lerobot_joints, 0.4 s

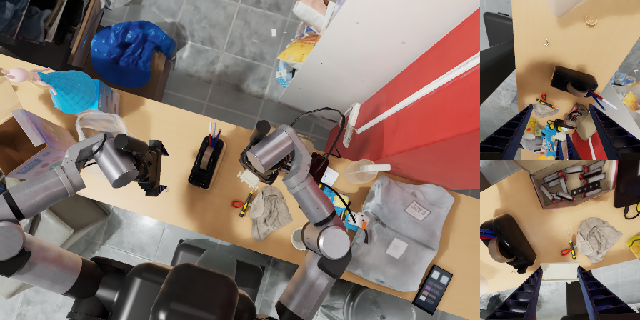R joints -91 -37 56 -71 -95 101 -14, 391 -56 178, -13 9 -99, -35 -94 -4, 54. L joints 17 138 30 -119 138 56 -49, 317 201 241, 3 -17 -98, 97 26 -1, 92. Camera 307 -56 1338, 10 5 -99, 30 -95 -2
{"right_j1.pos": -91.4, "right_j2.pos": -37.0, "right_j3.pos": 55.7, "right_j4.pos": -71.4, "right_j5.pos": -95.4, "right_j6.pos": 101.5, "right_j7.pos": -13.5, "right_grip.pos": 52, "left_j1.pos": 16.9, "left_j2.pos": 138.4, "left_j3.pos": 29.6, "left_j4.pos": -119.2, "left_j5.pos": 137.9, "left_j6.pos": 56.1, "left_j7.pos": -49.3, "left_grip.pos": 89}

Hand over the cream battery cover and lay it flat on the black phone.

{"right_j1.pos": -95.1, "right_j2.pos": -40.9, "right_j3.pos": 64.3, "right_j4.pos": -70.2, "right_j5.pos": -95.0, "right_j6.pos": 102.3, "right_j7.pos": -52.3, "right_grip.pos": 13, "left_j1.pos": 16.2, "left_j2.pos": 137.5, "left_j3.pos": 29.1, "left_j4.pos": -119.2, "left_j5.pos": 137.2, "left_j6.pos": 56.4, "left_j7.pos": -49.3, "left_grip.pos": 90}
